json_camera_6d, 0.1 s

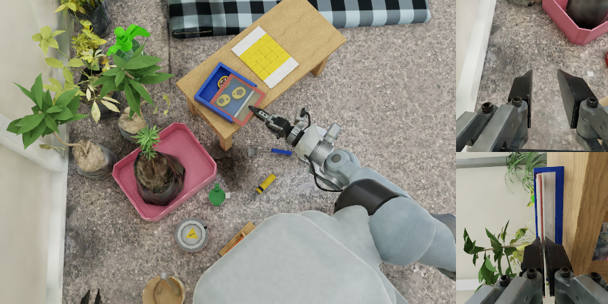R 65 -121 1243, -82 -55 15, 0 25 97, 4. L -339 356 1133, -7 -50 86, 100 -9 3, 23. Camera 1436, 0 -25 -97
{"right": {"position": [0.065, -0.121, 1.243], "rotation": [0.570, -0.796, 0.204, 0.004, 0.251, 0.968], "gripper": 0.004}, "left": {"position": [-0.339, 0.356, 1.133], "rotation": [-0.064, -0.859, -0.508, 0.995, -0.091, 0.028], "gripper": 0.023}}

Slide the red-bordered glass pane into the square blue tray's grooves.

{"right": {"position": [0.063, -0.124, 1.244], "rotation": [0.576, -0.791, 0.207, 0.001, 0.253, 0.967], "gripper": 0.000}, "left": {"position": [-0.339, 0.356, 1.133], "rotation": [-0.064, -0.859, -0.508, 0.996, -0.090, 0.027], "gripper": 0.024}}
